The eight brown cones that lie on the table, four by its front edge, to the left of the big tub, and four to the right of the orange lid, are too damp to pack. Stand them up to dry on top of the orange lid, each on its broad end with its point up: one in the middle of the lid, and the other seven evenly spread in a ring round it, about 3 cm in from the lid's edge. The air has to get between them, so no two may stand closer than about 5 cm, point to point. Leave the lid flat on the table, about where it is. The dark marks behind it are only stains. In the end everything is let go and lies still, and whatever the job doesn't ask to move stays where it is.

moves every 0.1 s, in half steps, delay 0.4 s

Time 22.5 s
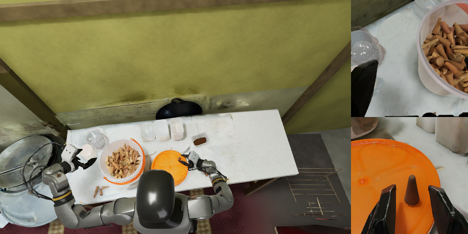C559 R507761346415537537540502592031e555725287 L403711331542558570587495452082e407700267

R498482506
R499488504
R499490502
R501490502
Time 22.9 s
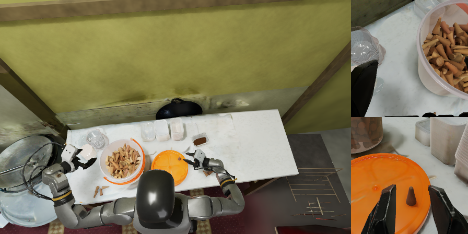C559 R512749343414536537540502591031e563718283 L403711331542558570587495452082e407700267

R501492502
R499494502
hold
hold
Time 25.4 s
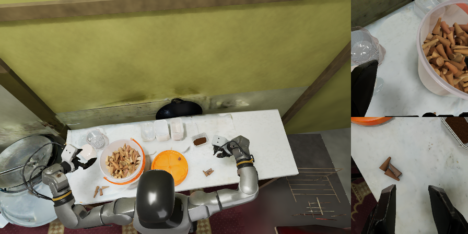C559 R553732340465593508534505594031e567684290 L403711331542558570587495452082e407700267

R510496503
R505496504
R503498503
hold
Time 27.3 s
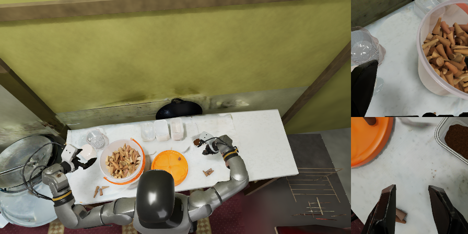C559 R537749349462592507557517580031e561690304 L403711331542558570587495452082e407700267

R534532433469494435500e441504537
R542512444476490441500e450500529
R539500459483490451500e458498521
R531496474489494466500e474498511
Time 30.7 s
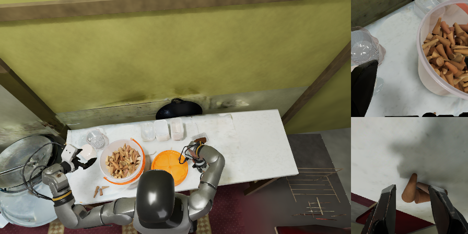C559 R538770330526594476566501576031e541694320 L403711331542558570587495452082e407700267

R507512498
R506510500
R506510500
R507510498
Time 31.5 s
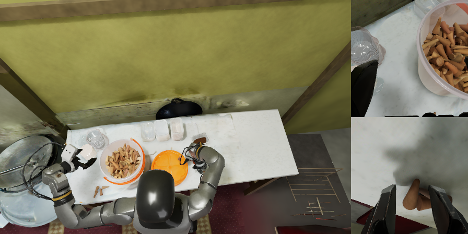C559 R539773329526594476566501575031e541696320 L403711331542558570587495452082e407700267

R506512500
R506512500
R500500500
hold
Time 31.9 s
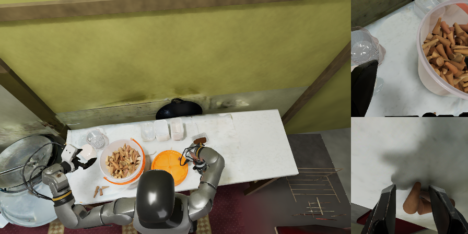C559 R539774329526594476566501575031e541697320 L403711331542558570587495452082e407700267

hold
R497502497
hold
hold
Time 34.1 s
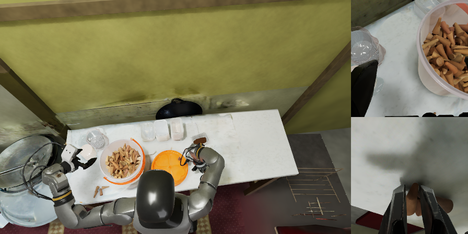C559 R540774329526594477566500575012e541697320 L403711331542558570587495452082e407700267

R498500499500500500495
R500500500500500500495
R494500498500500500508
R489500495
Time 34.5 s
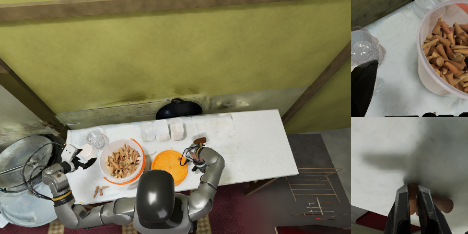C559 R540774329527594477566500575007e541697320 L403711331542558570587495452082e407700267

R489488495
R491476495
R498466501
R502462507
R498470501
R495480496
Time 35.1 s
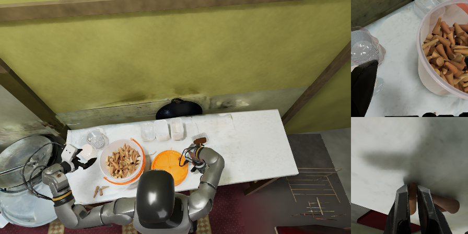C559 R538774328526593476566501575007e541697320 L403711331542558570587495452082e407700267

R488494490
R484504489
R486506492
R492514498
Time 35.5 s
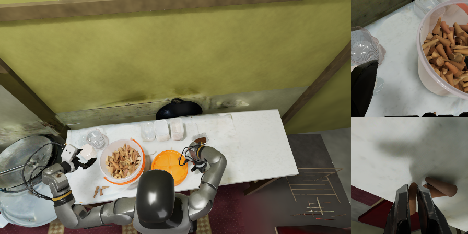C559 R538769327526593475566502575007e543694319 L403711331542558570587495452082e407700267

R495520503
R498522506
R503518511
R503512509
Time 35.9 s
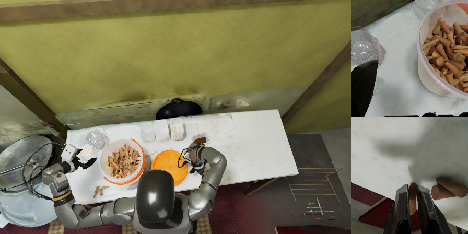C559 R536770325526593475566501575007e543695319 L403711331542558570587495452082e407700267

R503506509
R506502508502500499524
R505500506502500499524
R505500506502500499513
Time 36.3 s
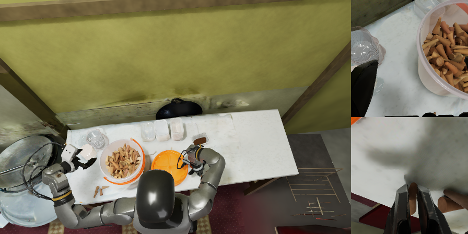C559 R535774324525593475566502575007e542697319 L403711331542558570587495452082e407700267

R506500508
R504500507
R505500506
R507500506
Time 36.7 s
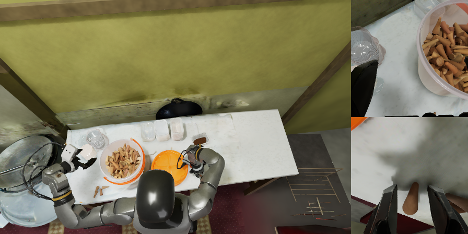C559 R535774324525593474566503575029e542698319 L403711331542558570587495452082e407700267

R499482510
R494466513
R485442514
R478430512
R482450505
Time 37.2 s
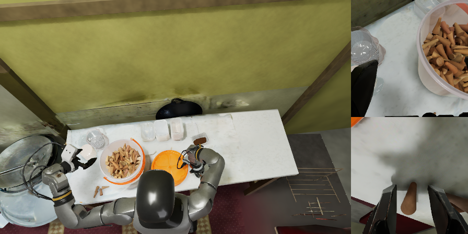C559 R535774325525594475566502575030e542697320 L403711331542558570587495452082e407700267

R490478497
R493494496
R494494500
R494494500
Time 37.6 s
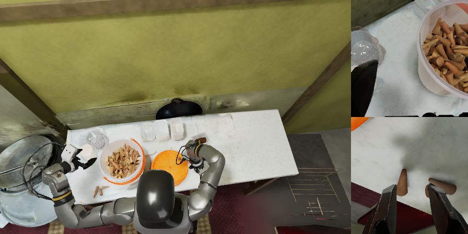C559 R534766328527594477566499575030e541693320 L403711331542558570587495452082e407700267

R494496500
R496496501
R496496501
hold
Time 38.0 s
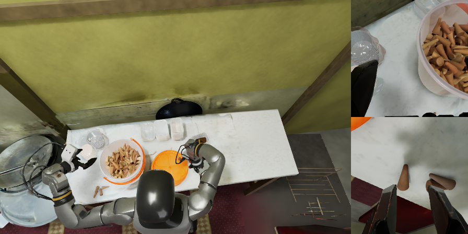C559 R534764328527593476566500575030e541692320 L403711331542558570587495452082e407700267

hold
hold
hold
R503508490495496494500e493510502
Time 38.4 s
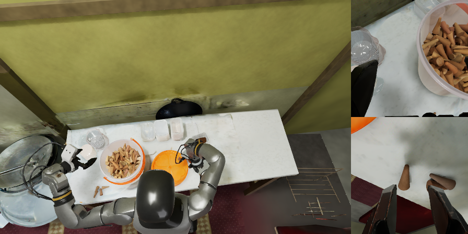C559 R533763328526594476566500575030e541691320 L403711331542558570587495452082e407700267

R510522472486492483500e481526507
R514526467485490479500e477534508
R515516477490494485500e486522504
R514506489496498493500
R509504497
R507504498
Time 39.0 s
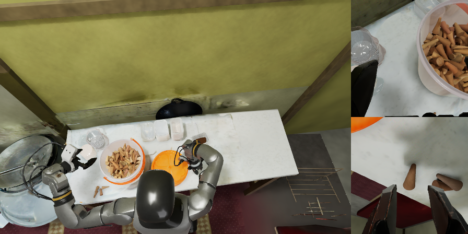C559 R533765325531591473563502577030e539693321 L403711331542558570587495452082e407700267

R507504498
R507504498
R506502500
hold
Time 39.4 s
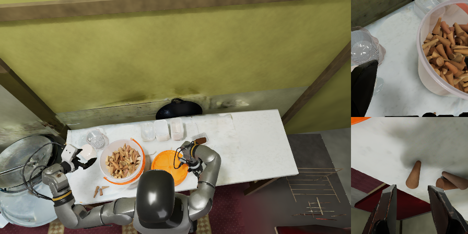C559 R534766324535589471562501578030e537695321 L403711331542558570587495452082e407700267

hold
hold
hold
hold
R508506494500502500507
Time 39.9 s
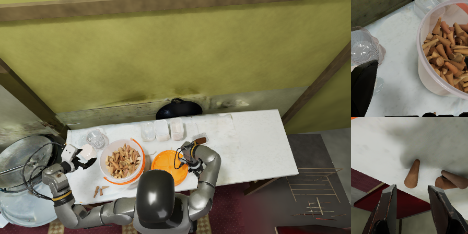C559 R534767324536589471562501579030e538696321 L403711331542558570587495452082e407700267

R515512490500502500507
R516520488
R513524491
R510524495
R509520497
R507516496
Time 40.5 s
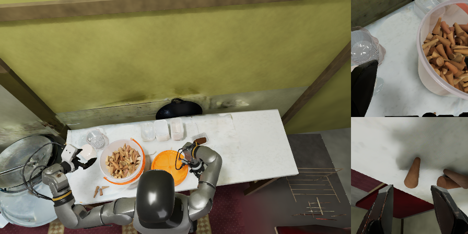C559 R536768322536589470563501578036e539696321 L403711331542558570587495452082e407700267

R505514497
R505510497500500500495
R504508499500500500495
R500504500500500500495
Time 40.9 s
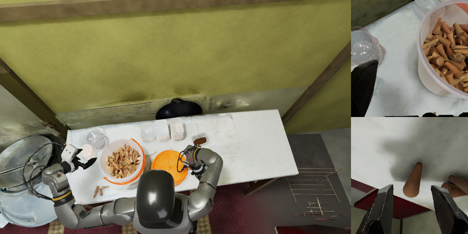C559 R538772321536589471562500578036e540699320 L403711331542558570587495452082e407700267

R500502500500500500495
R498500499500500500495
R501500498500500500495
R499500498500500500495
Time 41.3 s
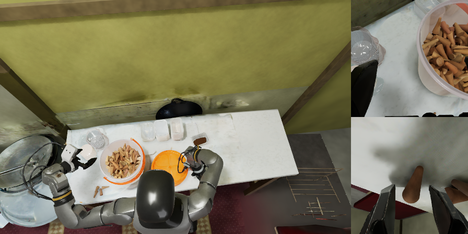C559 R539774320536589471562500578032e540700320 L403711331542558570587495452082e407700267

R499500498500500500495
R499500498499500502495
R499500498499500502495
R500500500500500500495
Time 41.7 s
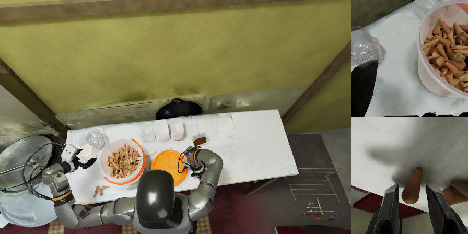C559 R539774321536589471562500578025e540700320 L403711331542558570587495452082e407700267

R499500502500500500495
R499500502500500500495
R500500500500500500495
R499500502500500500495
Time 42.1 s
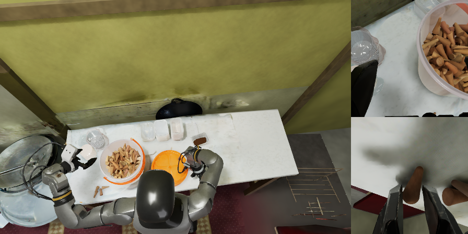C559 R539774320536589471562500578018e540700320 L403711331542558570587495452082e407700267

R499500502500500500495
R501470502500500500508
R501440502
R496422499509500513500
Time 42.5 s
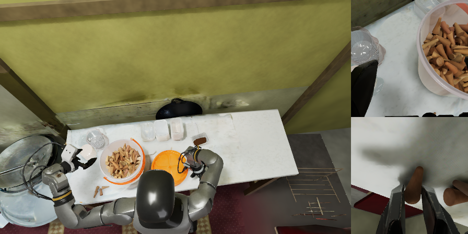C559 R539774320536589471562501578015e541699320 L403711331542558570587495452082e407700267

R492424493517498526500
R488428492523498536500
R478430496526496539500e565430436
R477428500528494540500e557436427
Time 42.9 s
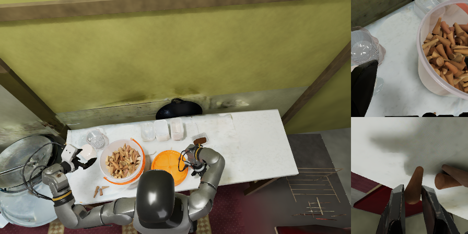C559 R540768322536589472563499578015e543695319 L403711331542558570587495452082e407700267

R484430499527494537500
R489460495514494523500
R487482502507492511500
R489496503503494505500
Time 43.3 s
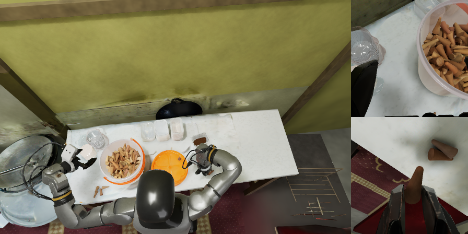C559 R540754322518598486565499576015e555683309 L403711331542558570587495452082e407700267

R495498503
R496498505
R497498503
hold
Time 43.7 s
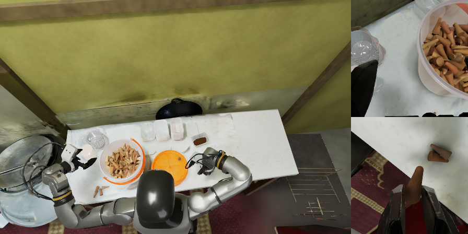C559 R539747320506600494563501578015e561678300 L403711331542558570587495452082e407700267

hold
hold
hold
R497502503e499502504
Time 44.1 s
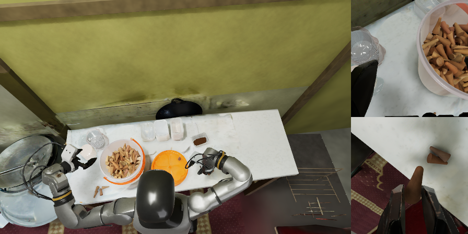C559 R538747321505600495563501578015e561678300 L403711331542558570587495452082e407700267

R487510515503496503500e497506510
R473520529510490509500e495514515
R457530546518486516500e494522519
R439536557523482521500e493530523
R419538564527476529500e490538526
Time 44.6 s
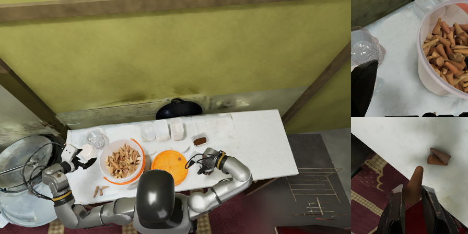C559 R538747321504600496562501579015e561678300 L403711331542558570587495452082e407700267

R402536565531474536500e490546526
R385532558533472545500e489552522
R371524547533470551500e489560517
R363512534532468555500e488564513
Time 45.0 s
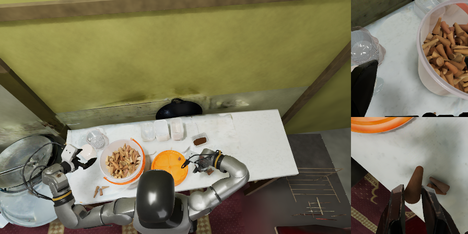C559 R529753327494600503554501584015e560683304 L403711331542558570587495452082e407700267

R362496524530470559500e488566507
R366482510530472561500e487566500
R375470499528476560500e487564494
R390462490525478557500e486558490
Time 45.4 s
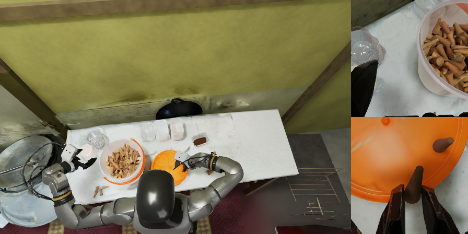C559 R509761334466593514539500592015e558693308 L403711331542558570587495452082e407700267

R408456487523482550500e487550488
R427458487520486544500e489542486
R445462488515490534500e491532489
R467470492510492522500e494518492
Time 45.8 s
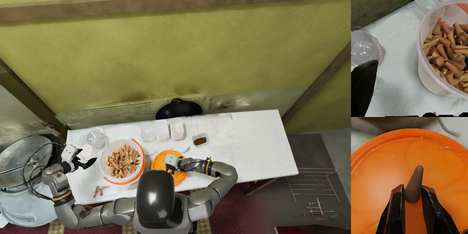C559 R487761333433572518525499597015e555706308 L403711331542558570587495452082e407700267

R482480497507496511500e497508497
R492488498505498506500
R493492496
R493492496
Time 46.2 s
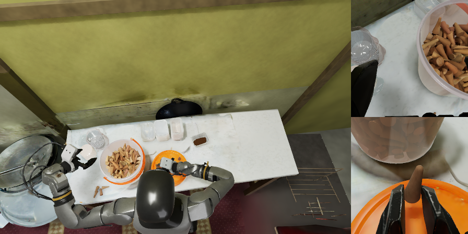C559 R475756331417552518518495598015e554713305 L403711331542558570587495452082e407700267

R493494496
R495492496
R495494496
R497496497
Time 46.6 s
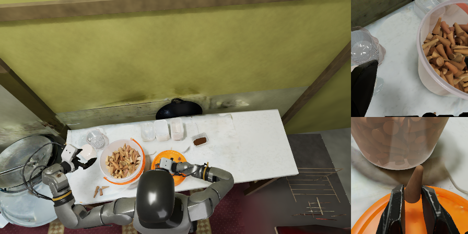C559 R474755331415550518517494598015e554714305 L403711331542558570587495452082e407700267

hold
hold
hold
hold
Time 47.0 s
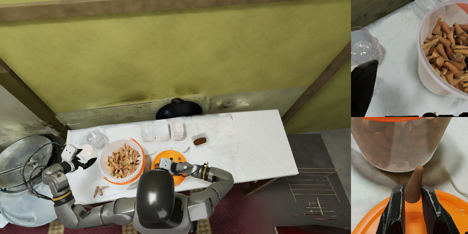C559 R473754330415549518517493598015e553714305 L403711331542558570587495452082e407700267

R492510500
R485518500
R483528501
R487534502
R491526502
R503526503
R512530501
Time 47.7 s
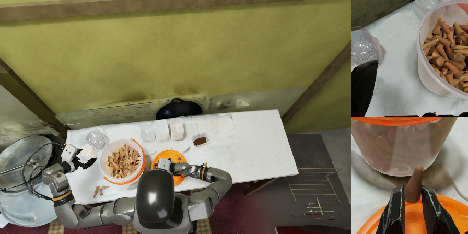C559 R471755330414548517516494598015e552716305 L403711331542558570587495452082e407700267

R513534500
R511532499
R511530499
R511526499
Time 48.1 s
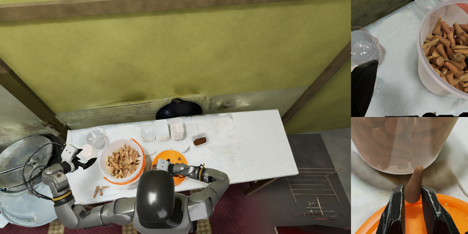C559 R470759330414548518517493598015e550719305 L403711331542558570587495452082e407700267

R509522498
R507518498
R506516495
R506514495
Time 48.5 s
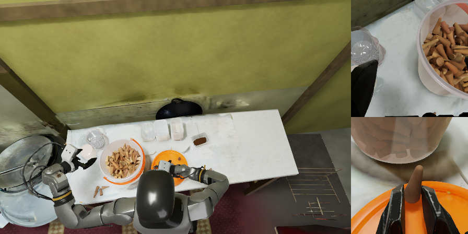C559 R471764331414548519517493598015e549720304 L403711331542558570587495452082e407700267

R503512497
R503510497
R501508496
R501506496499500498516
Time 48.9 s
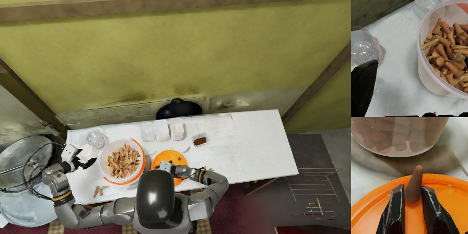C559 R472766331414548519517493598015e549721303 L403711331542558570587495452082e407700267

R503506497499500498516
R502506494499500498509
R501504496
hold
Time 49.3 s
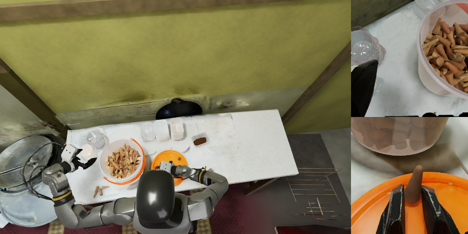C559 R472767331414548519517493598019e549722303 L403711331542558570587495452082e407700267

hold
hold
R502482501
R500460500
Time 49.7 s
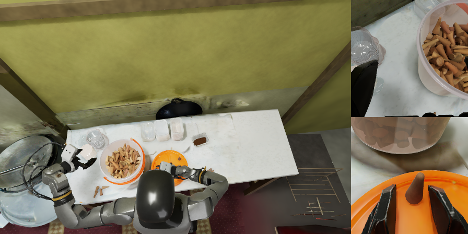C559 R473767330415549518517493598031e549721303 L403711331542558570587495452082e407700267

R513434498
R526416497
R535410496
R531406493
R515436492498498506500
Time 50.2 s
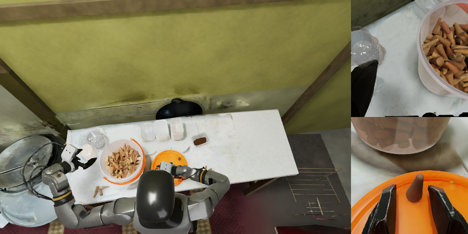C559 R474764330415550518516493598031e551719303 L403711331542558570587495452082e407700267

R502466494
R494486500
R497492503
R499494504
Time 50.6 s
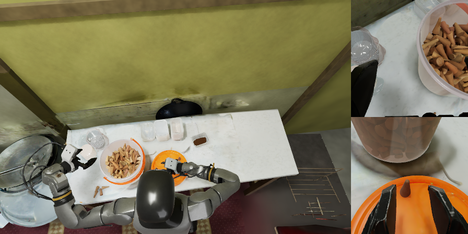C559 R481750330416550519518492598031e559709302 L403711331542558570587495452082e407700267

R499494504
R499494504
R499496502
hold
